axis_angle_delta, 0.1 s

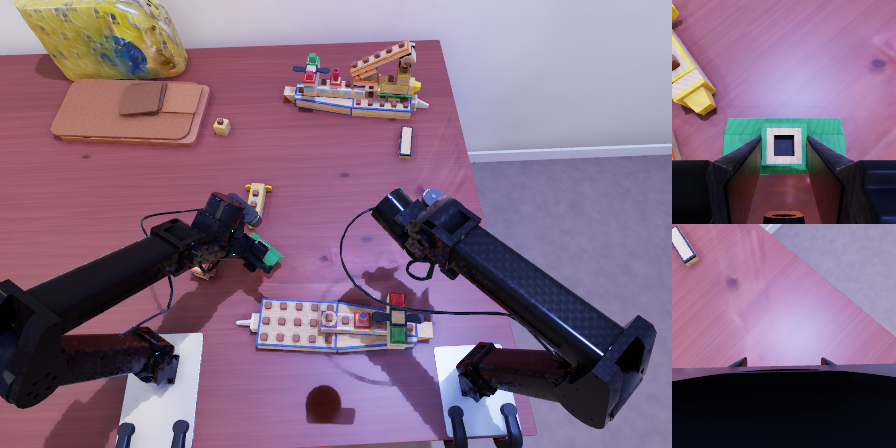R 229 -211 158, 44 -29 -85, -64 -76 -8, 70. L 247 140 62, 37 -33 -87, -62 -78 3, 31. Camera -110 -43 851, 47 2 -88, 4 -100 0

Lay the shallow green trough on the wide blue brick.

right position: 0.3 1.1 0.6; rotation: 0.26 -0.78 0.57 10.5; gripper: 7.1
left position: 0.0 -1.9 1.8; rotation: -0.39 0.91 0.13 11.2; gripper: 0.0
